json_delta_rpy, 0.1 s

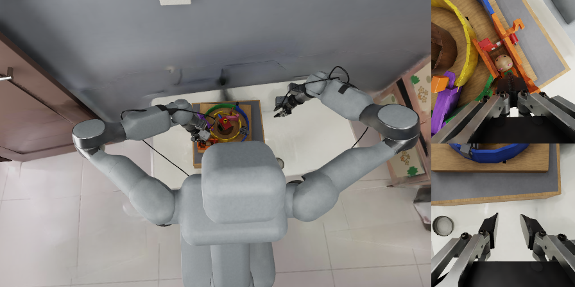R 463 -281 198, 3 34 -94, 100 -8 0, 35. L 346 96 140, -13 -24 -96, -86 50 -1, 0. Camera -43 50 1316, 31 -1 -95, -5 -100 0

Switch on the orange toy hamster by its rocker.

{"right": {"grip": 0.35}, "left": {"position": {"x": 0.6, "y": 1.4, "z": 7.4}}}
